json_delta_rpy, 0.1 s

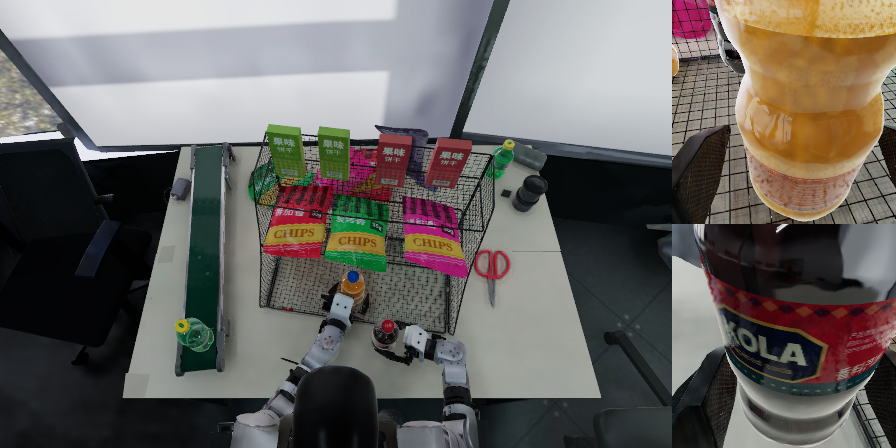R 240 -100 76, 29 93 -22, 96 -29 -1, 61. L 367 -28 58, 90 -34 -28, -35 -94 0, 79. Camera -4 -15 1108, 48 3 -88, 2 -100 -2

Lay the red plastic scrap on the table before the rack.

{"right": {"grip": 0.25}, "left": {"position": {"x": -7.4, "y": 2.2, "z": 1.7}, "rotation": {"roll": 0.0, "pitch": 0.1, "yaw": 0.3}, "grip": 0.95}}
